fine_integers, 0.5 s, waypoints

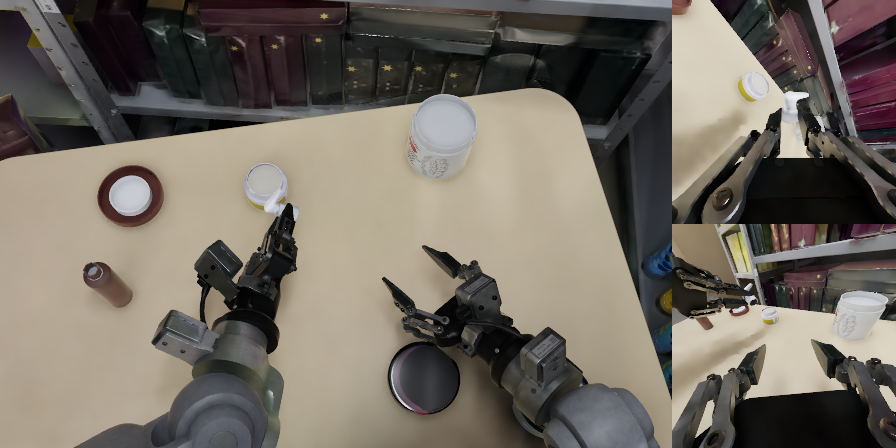R 376 27 97, 62 69 -37, 74 -67 -1, 67. L 414 192 122, 92 -3 -38, 32 -48 81, 23. Camera 97 78 928, 36 5 -93, 14 -99 0
37626,2660,9678,-20829,-9143,-14118,6664,41365,19164,12186,19216,11081,12587,2285

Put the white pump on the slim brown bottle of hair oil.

33896,22659,8579,-16585,-12330,-11712,6558,36845,33023,17394,20887,7800,18653,876
